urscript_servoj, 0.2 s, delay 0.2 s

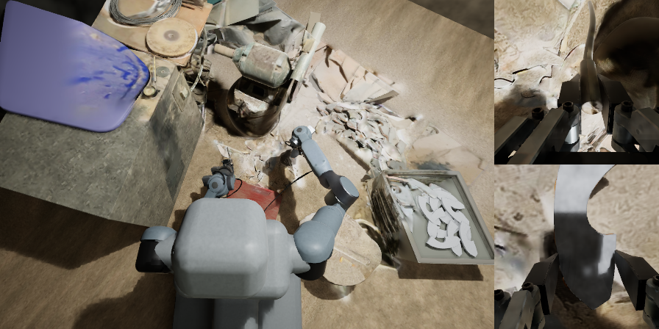R joints -20 58 -28 56 127 -21 64, 545 -321 77, 10 -11 -99, -71 -70 1, 50. L joints 72 -83 -3 -118 -94 -38 -64, 421 53 242, 61 -10 -79, 78 24 57, 14. Camera 40 -45 1421, 30 1 -96, 2 -100 -1
servoj([-0.3536, 1.0088, -0.4926, 0.9797, 2.2180, -0.3617, 1.1207]) # right
rq_move(130) # right
servoj([1.2549, -1.4566, -0.0553, -2.0586, -1.6485, -0.6623, -1.1226]) # left
rq_move(220) # left

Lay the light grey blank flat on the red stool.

servoj([-0.3619, 0.9967, -0.4948, 1.0133, 2.2181, -0.3604, 1.1258]) # right
rq_move(239) # right
servoj([1.2457, -1.4524, -0.0529, -2.0612, -1.6274, -0.6581, -1.1439]) # left
rq_move(255) # left
